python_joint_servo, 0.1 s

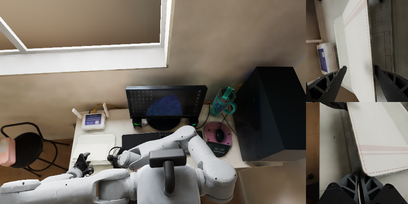R joints -37 -97 -15 -94 85 40 -43, 172 306 24, 14 57 -81, 97 -24 0, 0. L joints 76 30 3 -123 10 1 32, 199 433 74, 67 -10 -73, -73 11 -68, 56. Camera -48 47 1176, 48 -2 -88, -5 -100 -1
right.servo_j([-0.654, -1.699, -0.269, -1.646, 1.485, 0.698, -0.748])
right.gripper.move(0.000)
left.servo_j([1.334, 0.519, 0.060, -2.141, 0.170, 0.017, 0.553])
left.gripper.move(0.056)

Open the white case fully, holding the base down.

right.servo_j([-0.655, -1.712, -0.290, -1.608, 1.474, 0.687, -0.726])
left.servo_j([1.338, 0.516, 0.064, -2.140, 0.171, 0.017, 0.550])
left.gripper.move(0.055)
